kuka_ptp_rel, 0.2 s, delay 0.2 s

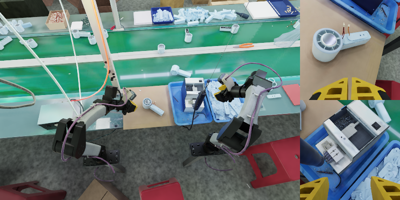R joints -38 74 72 -79 -42 -79, 247 -362 237, 51 46 -73, 70 -72 4, 43. L joints -20 81 42 -16 45 20, 257 93 120, 14 -80 -58, -85 -40 35, 0. Camera -171 28 962, 48 -3 -88, -8 -100 -2

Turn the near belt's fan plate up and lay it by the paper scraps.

R: PTP_REL {A1 3.54, A2 5.86, A3 4.66, A4 2.24, A5 0.63, A6 1.65}
R: GRIP(43.8)
